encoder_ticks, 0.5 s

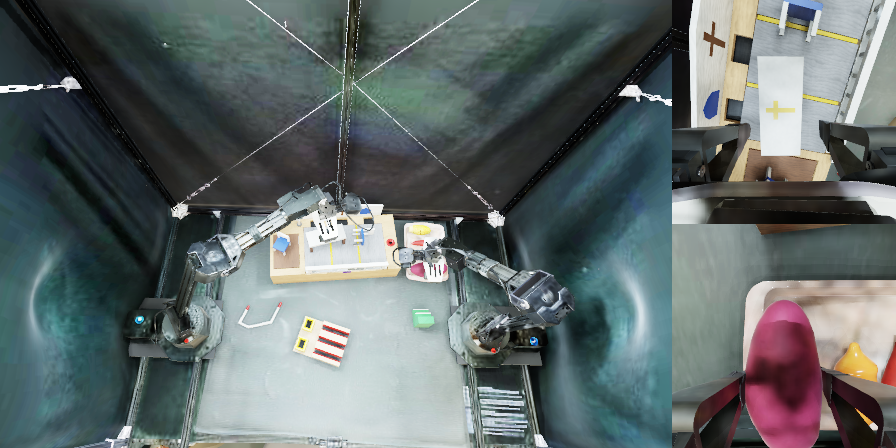R joints -54 -4 44 1 49 -52, 212 -312 40, 1 0 -100, 100 -1 1, 51. L joints 34 29 -36 -3 91 16, 278 48 196, 2 -10 -99, -95 -30 2, 64. Camera -198 29 1249, 43 -2 -90, 2 -100 3
1439,2001,2548,2057,2609,1452,51,2439,2374,1638,2019,3088,2225,64

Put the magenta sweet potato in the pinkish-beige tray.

1434,2014,2554,2058,2601,1446,10,2440,2370,1636,2019,3085,2227,65
